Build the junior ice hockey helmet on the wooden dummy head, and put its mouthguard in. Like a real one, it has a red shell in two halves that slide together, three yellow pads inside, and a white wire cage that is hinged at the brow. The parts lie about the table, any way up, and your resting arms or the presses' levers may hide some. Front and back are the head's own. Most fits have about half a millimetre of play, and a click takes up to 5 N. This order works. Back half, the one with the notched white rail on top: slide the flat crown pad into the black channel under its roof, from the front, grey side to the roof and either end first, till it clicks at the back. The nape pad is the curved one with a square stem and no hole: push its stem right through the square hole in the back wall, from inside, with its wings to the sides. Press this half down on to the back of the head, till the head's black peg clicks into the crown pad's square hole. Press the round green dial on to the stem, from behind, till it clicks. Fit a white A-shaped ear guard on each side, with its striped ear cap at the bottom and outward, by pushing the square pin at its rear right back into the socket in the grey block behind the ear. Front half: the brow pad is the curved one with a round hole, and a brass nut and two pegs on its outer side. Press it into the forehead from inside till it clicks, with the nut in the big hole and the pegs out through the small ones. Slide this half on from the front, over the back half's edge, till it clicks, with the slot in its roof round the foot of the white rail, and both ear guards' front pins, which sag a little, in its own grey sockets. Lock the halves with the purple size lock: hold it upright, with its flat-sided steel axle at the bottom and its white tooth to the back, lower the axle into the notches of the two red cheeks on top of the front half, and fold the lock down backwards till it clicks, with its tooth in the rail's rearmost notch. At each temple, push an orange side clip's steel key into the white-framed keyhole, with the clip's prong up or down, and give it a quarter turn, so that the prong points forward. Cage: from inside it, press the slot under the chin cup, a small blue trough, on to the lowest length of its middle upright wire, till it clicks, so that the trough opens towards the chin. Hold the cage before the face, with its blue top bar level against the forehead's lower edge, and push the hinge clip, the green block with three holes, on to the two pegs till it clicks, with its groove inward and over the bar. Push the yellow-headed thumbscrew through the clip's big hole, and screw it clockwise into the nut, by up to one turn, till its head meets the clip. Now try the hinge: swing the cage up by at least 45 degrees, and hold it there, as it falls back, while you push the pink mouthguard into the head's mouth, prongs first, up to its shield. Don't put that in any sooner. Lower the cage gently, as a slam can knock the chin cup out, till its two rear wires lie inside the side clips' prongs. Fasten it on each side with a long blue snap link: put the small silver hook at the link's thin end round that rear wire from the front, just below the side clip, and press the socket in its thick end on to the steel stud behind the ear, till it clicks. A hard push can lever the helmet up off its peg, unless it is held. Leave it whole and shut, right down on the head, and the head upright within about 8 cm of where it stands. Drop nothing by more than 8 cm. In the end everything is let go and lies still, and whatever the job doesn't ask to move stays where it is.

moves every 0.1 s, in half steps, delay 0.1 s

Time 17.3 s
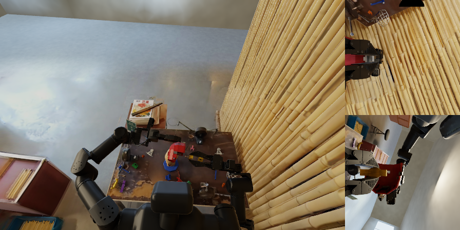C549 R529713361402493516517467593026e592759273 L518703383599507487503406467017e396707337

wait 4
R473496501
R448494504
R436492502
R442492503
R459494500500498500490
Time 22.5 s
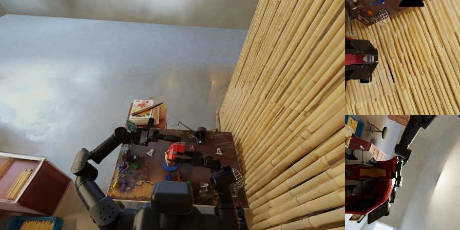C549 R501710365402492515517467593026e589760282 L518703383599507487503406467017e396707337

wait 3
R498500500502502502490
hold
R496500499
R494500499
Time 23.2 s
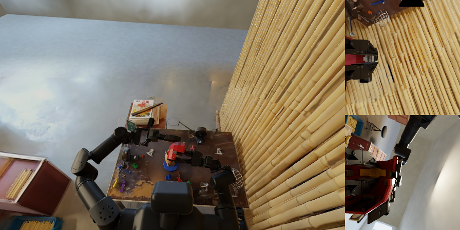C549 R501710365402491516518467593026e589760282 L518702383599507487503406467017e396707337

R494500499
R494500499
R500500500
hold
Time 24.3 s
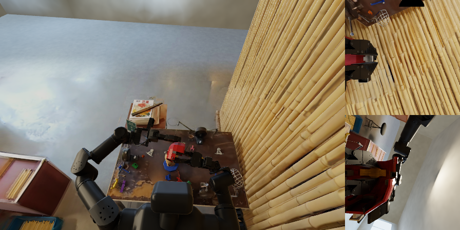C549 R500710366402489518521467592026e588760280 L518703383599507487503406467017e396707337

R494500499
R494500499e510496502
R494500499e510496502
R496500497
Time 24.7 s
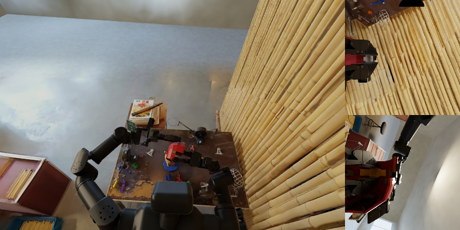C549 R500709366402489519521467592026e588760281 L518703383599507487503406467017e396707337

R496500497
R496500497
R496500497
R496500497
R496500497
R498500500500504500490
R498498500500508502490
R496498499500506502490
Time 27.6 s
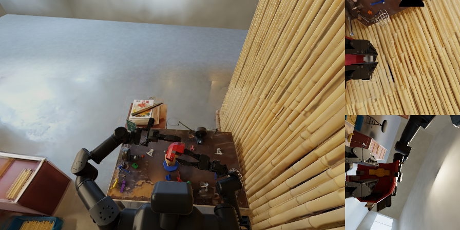C549 R511711363403488522525467591033e592759272 L518703383599507487503406467017e396707337

R511502498
R504502499
R502500500
hold
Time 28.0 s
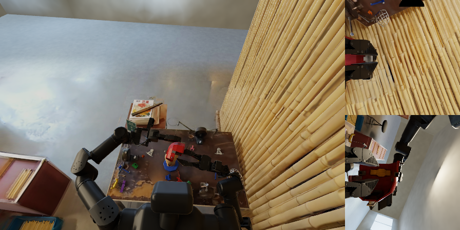C549 R513711363403489522525467591033e593759271 L518703383599507487503406467017e396707336

hold
L485498524502494500490
L471498545504488499490
L461496562507482497490
L461496564507482497490
L461498562507484497490
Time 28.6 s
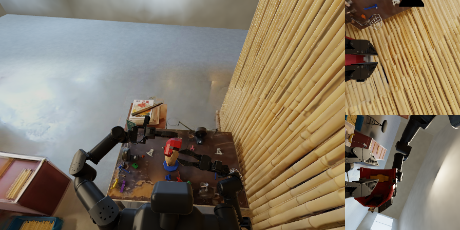C549 R513711363403488522525467591033e593759271 L512702392600507496505407464017e394706335

L463498564507482497490
L461498564507482497490
L461498562507482497490
L461496564507482497490e501514496
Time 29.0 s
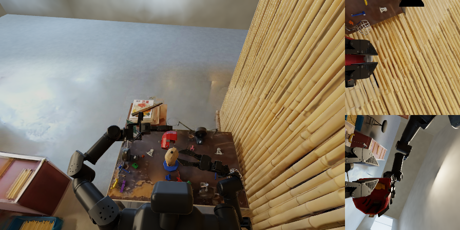C549 R513711363403488522525467591033e593759271 L504701405600505508508408461017e393706334

L461498564507482497490e502514498
L461496562507484495490
R496482501498498500500 L461496562507484495490
R491466502 L463498564507482497490
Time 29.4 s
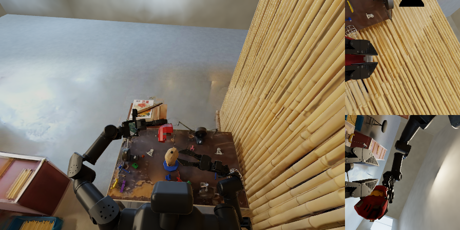C549 R513710363403489522524468591033e593758273 L496701417598502520511410457017e393708334

R489454504501498496500 L463498562507482497490
R474452509496492491500 L464496560505482497490
R461448513494488487500 L461498562505482497490
R455448512495488485500 L463500562507484497490
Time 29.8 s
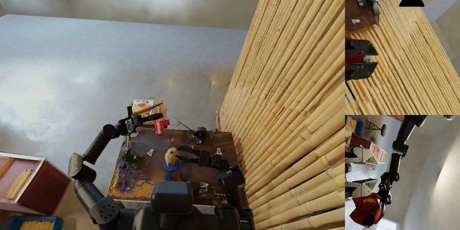C549 R509703365402494518519471594033e596756283 L488700430594499533515412455017e394708334

R457470512496488481500 L463498562507484497490
R457492512494488478500 L461494564507482497490
R457502512492488480500 L461494562507482497490e518512512
R457518512490486476500 L479496535505490497490e513512509
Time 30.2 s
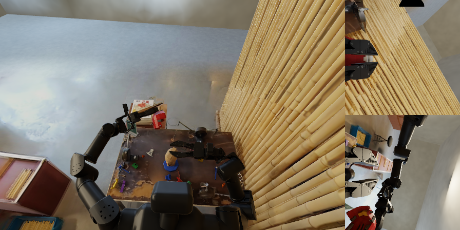C549 R501699367401508510508475597033e599748304 L480700443590496544519414453017e396709336

R457538514487486471500 L494498511
R464554515488488467500
R473562515488490465500
R487568516488492465500
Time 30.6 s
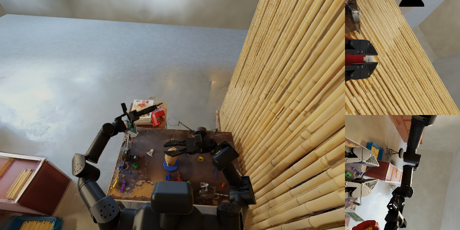C549 R494708370404529499495485599033e600739318 L478699446588494547519414453017e397710337

R495570517490492466500
R498546512494496476500
R506544513494498476500
R515560517493500472500
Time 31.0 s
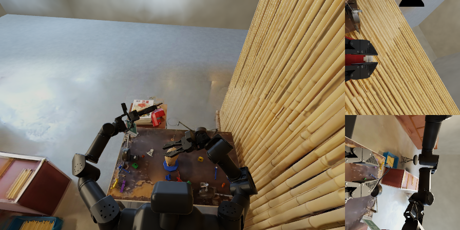C549 R493720373412547493488493599033e600730326 L479699446588494546519414452017e397710337

R511548514494500478500
R518548514494500476500
R529556520495502473500
R525548517496502477500
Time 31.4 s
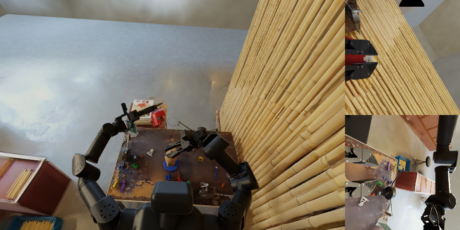C549 R497730376422562491488500599033e601724329 L479699446588494546519414452017e397710337

R529546518496502477500
R539552522495504473500
R539548522495504475500
R542544523496506477500
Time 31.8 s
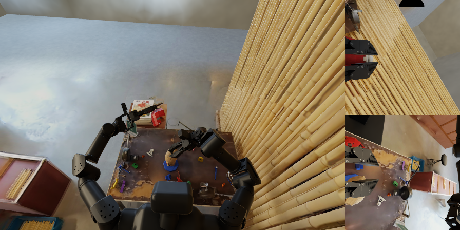C549 R503740380433574490490505599033e602718332 L479699446588494546519414452017e397710337

R550546526497508475500
R550544524497506475500
R552542524499506475500
R556542525499508475500
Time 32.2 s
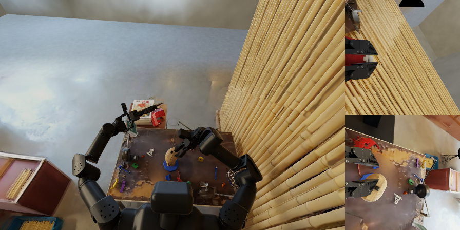C549 R513749385446584491496509600033e603712334 L479699446588494546519414452017e397710337

R558542526497510475500
R536526515499506485500
R536524515500506488500
R551530522500508482500
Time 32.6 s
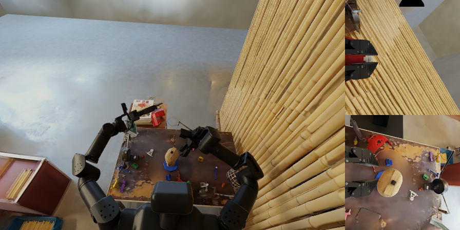C549 R523755389458590492503510599033e604708335 L479699446588494546519414452017e397710337

R562538524498510477500
R538524515501506486500
R538524514500506488500
R553530521499508484500
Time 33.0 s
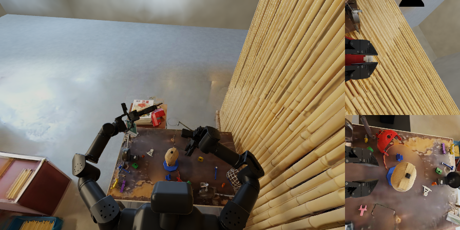C549 R532761393468594494509509599033e604706335 L479699446588494546519414452017e397710337

R565536523500512480500
R538522514500508488500
R536524513500506488500
R551534518501508484500
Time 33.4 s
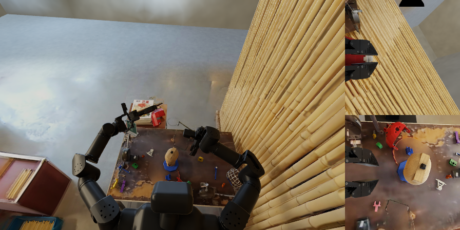C549 R542766397477597496517508598033e605705335 L479699446588494546519414452017e397710337

R561542520501510482500
R538526512500508490500
R537528511500508490500
R548540515503508486500
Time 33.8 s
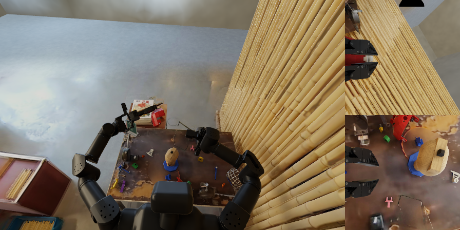C549 R551772400486599497523506597033e605705335 L479699446588494546519414452017e397710337

R552548514501510486500
R533534506500506490500
R521532506502504492500
R515534505501502494500
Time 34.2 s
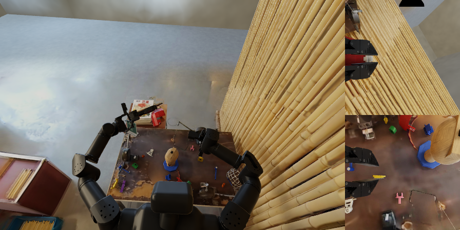C549 R560778403494600499529503596033e605706334 L479699446588494546519414452017e397710337

R516536501499504496500
R514528503
R510522502501500496500
R508518502
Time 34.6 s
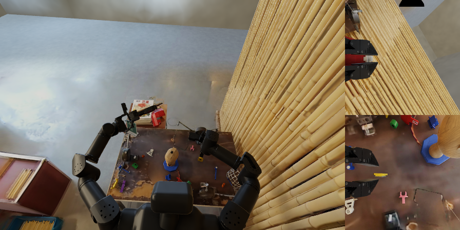C549 R563784403496600499531502595033e604709334 L479699446588494546519414452017e397710337

R506518501500502498500
R506518501
R506516503500500498500
R506514503501500496500
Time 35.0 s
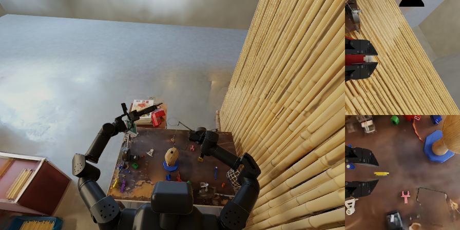C549 R564787404498600499532501595033e604710334 L479699446588494546519414452017e397710337

R502510500
R500506500
R500504500
R498504500
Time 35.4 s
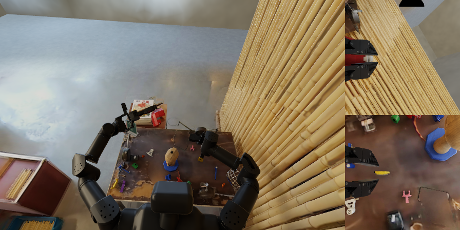C549 R565788404499600500533501594033e603710334 L479699446588494546519414452017e397710337

hold
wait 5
R502520500
R502536500
R501540496
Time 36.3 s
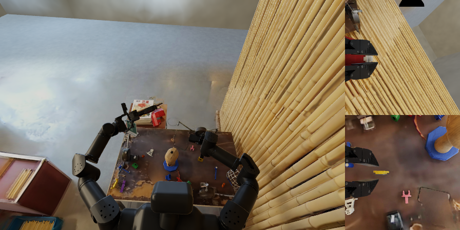C549 R565791404499600500532500595033e603711334 L479699446588494546519414452017e397710337

R500528498
R500522500
R500518502
R500516500
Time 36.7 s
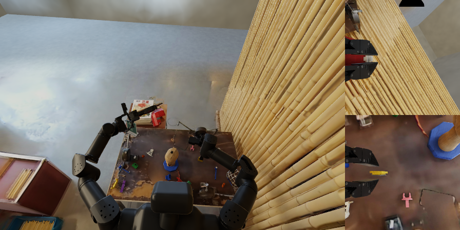C549 R565797404499600500532501595033e602715333 L479699446588494546519414452017e397710337

R500514500
R500510502
R500510502
R502512502
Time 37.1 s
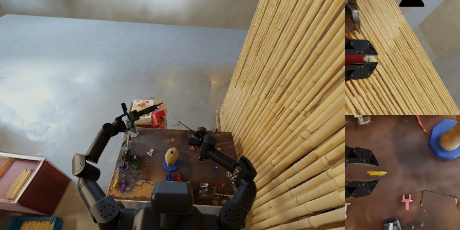C549 R565800404499600499532501595033e601716333 L479699446588494546519414452017e397710337

R500510500
R500504502
hold
R502498502500500500467
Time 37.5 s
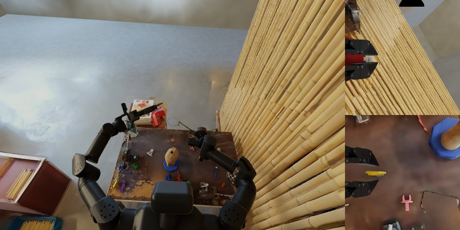C549 R565801403499600499532501595033e601717333 L479699446588494546519414452017e397710337

R500498502500500500467
R500498502500500500477
R500498500500500500488
R500500500500500500488
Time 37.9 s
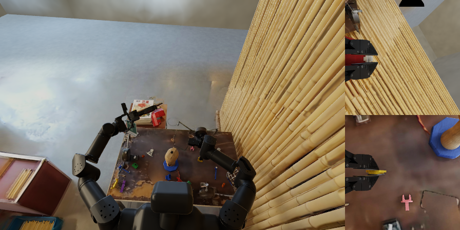C549 R565801404499600499532501595013e601717333 L479699446588494546519414452017e397710337

R500500500500500500488
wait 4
R502488500 L505504487497506493490
R502476500 L507506473494510487490
R502450502 L510510459490514478490
R500434500 L510510451487518473490
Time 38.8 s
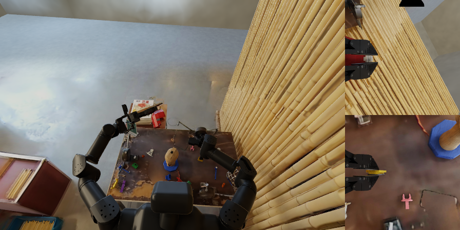C549 R565798403499600499532501595013e602715333 L480699442590488542510412454017e397711336

R501454504 L506510471491512484490
R487458504503496505490 L506510471493510484490
R474450497502494513490 L509504455491516474490
R465434501505492517490 L511514453488518475490
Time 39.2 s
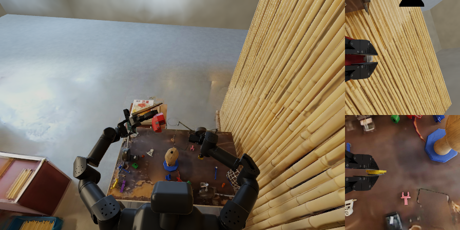C549 R563788403497600499531501595013e604711333 L482700434591476534492409459017e397715335

R467432504505494517490 L509512465490514480490
R463432501505492517490 L508508467491512482490
R475454501504494511490 L506508479494508489490
R477454502504496511490 L507504477494508487490
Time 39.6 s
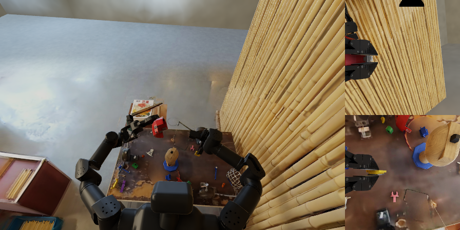C549 R557775404486599502526502597013e607708332 L484702426590466527475409467017e398720333

R468444498503494515490 L506502471491510482490
R463430501505492517490 L509510465491514482490
R477454502504494511490 L507506477494510489490e511522496
R477456502504496511490 L506508479494508489490e509524494
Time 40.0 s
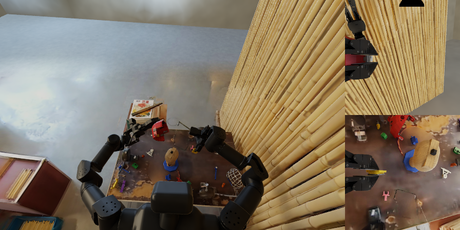C549 R551765403476597503521502598013e608706332 L485703421588457522463411473017e398723333

R470446498503494515490 L503504474493510482490
R463432501505492517490 L506508467491512482490
R477454502504496511490 L504506478494508489490
R475454501502496511490 L505506476494508489490
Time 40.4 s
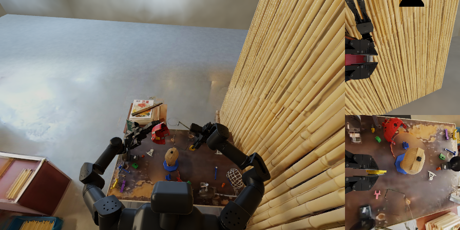C549 R545754403467594504517501598013e609704331 L486704416584449518452415480017e400727332

R468444498501492515490 L508504471493512482490
R463430501505492517490 L511508463492514480490
R477454502504496513490 L506508479494508489490
R473454501504494513490 L502504492496504497490
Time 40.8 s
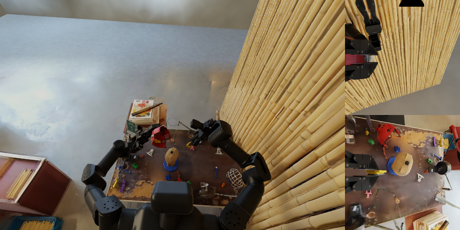C549 R540744403458591504513501599013e609703332 L488705410579440515442420487017e402730331

R466444497503492515490
R462434499505492517490
R475454501504496511490
R475454501504496511490
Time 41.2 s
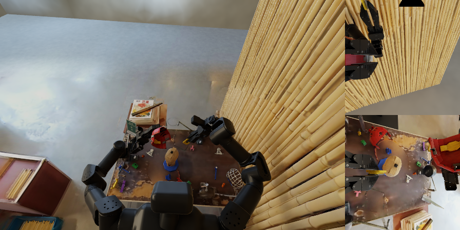C549 R534733403449586504509500600013e608701333 L488705409579440514441420489017e402730331

R468444498503494515490e497482506
R464430499505492517490e495480507
R479452504504496511490
R475454501502494513490
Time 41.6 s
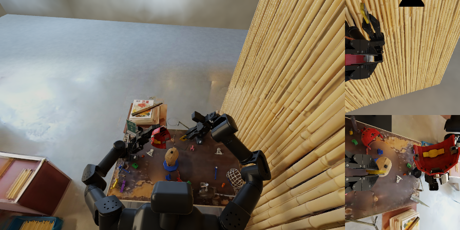C549 R528723403441581504505498600013e607699334 L488705409579440514441420489017e402730331

R468444498503492515490
R464432499505492517490
R476454499504496511490
R476454499502496511490
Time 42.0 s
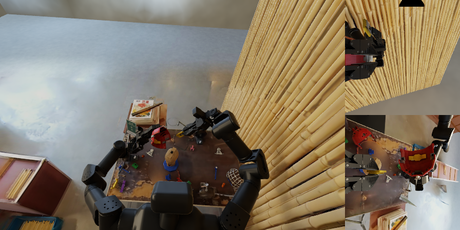C549 R522713403434575503501497600013e605698336 L488705409579440514441420489017e402730331

R467442500503494515490
R462430499505492517490
R476454499504494513490
R476456499502494513490
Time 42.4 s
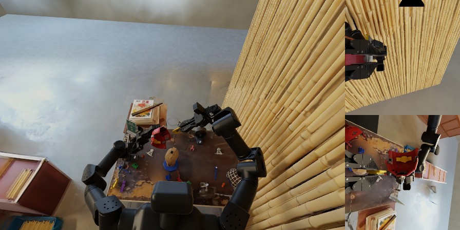C549 R516702403427568502497494600013e602696338 L488705409579440514441420489017e402730331

R474454499502494513490e491484506
R472452499504494511490e491482506
R482460500502496509490
R482468499502496509490
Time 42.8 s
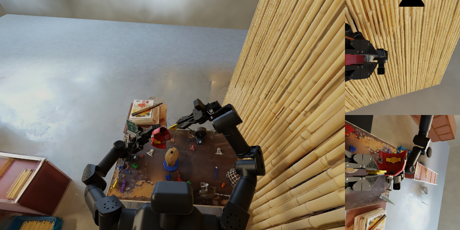C549 R512693403422562500494492600013e600694340 L488705409579440514441420489017e402730331

R490480500
R488498500
R486508499
R484510497
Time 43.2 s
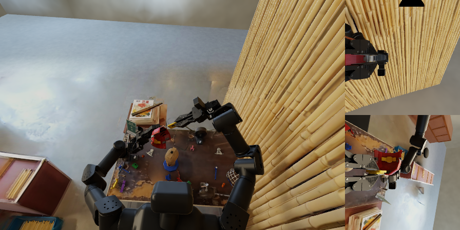C549 R509691403420560500493491599013e598694340 L488705409579440514441420489017e402730331

R486510499
R486508499
R486510497
R486510497
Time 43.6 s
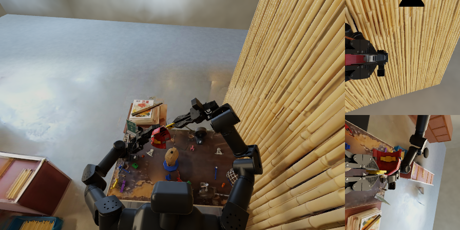C549 R507692403420560500493491599013e597695341 L488705409579440514441420489017e402730331

R490506498
R494504499
hold
hold
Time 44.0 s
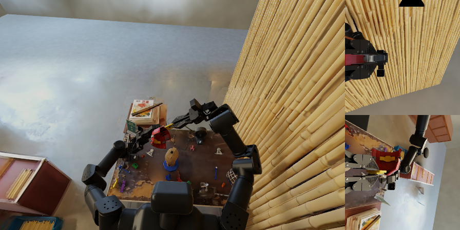C549 R506693403420560499493491599013e597696341 L488705409579440514441420489017e402730331

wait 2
R494504497
R493506495
R495504495
R496502497
hold
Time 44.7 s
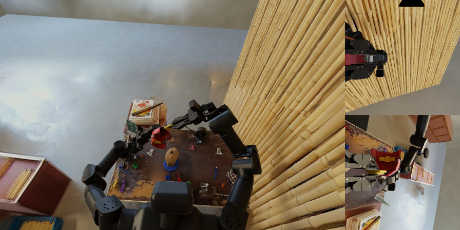C549 R505694402420560499492491599013e597696341 L488705409579440514441420489017e402730331

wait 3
R500500502
R498500502
R498502502
R496502501
R496504501
R494504501
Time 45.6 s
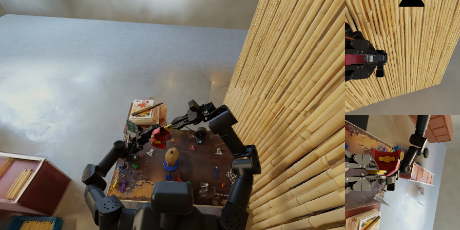C549 R504694402420560499492491599013e596696341 L488705409579440514441420489017e402730331

R494506501
R494506499
R496506499
hold
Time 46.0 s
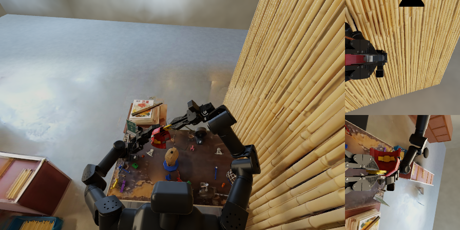C549 R503695402420560499493491599013e596697342 L488705410579440514441420489017e402730331

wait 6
R496504501
R490508500
R490508500
R492506500
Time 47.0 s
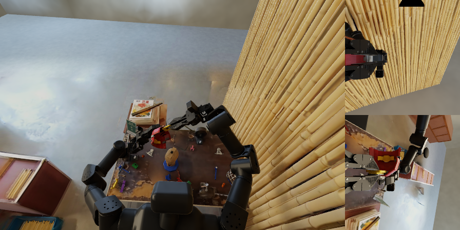C549 R501696402420560499492491599013e595697342 L488705409579440514441420489017e402730331

R490506500
R492506500
R492508500
R490508500
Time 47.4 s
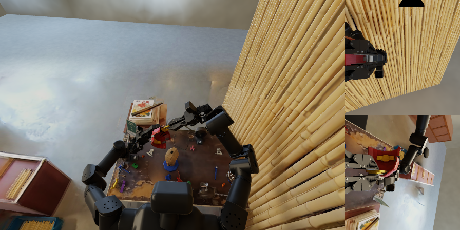C549 R500697402420560499492491599013e594698342 L488705409579440514441420489017e402730331

R492506500
R492506500
R490508500
R490508500
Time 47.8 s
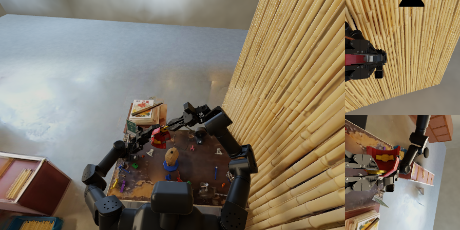C549 R498699402420560499492491599013e594699342 L488705409579440514441420489017e402730331

R492506500
R492506500
R490508500
R492506500
